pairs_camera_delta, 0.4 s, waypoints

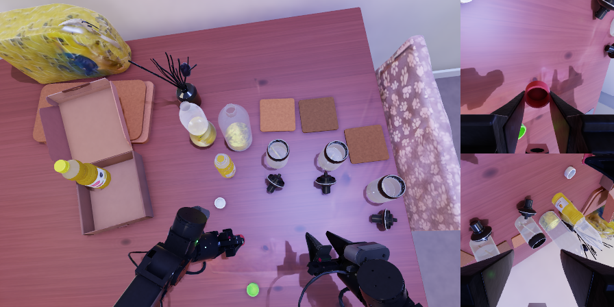R 189 177 622, -39 -42 82, -89 -7 -45, 56. L 16 220 734, 72 9 69, 68 -31 -66, 28. Camera 851, -12 -25 -96

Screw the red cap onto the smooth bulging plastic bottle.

R: position x=-15 y=-8 z=+2 rotation rx=+13.6 ry=-6.0 rz=-15.2 | L: position x=+14 y=-18 z=-21 rotation rx=+3.8 ry=+13.6 rz=+0.0 grip=-28
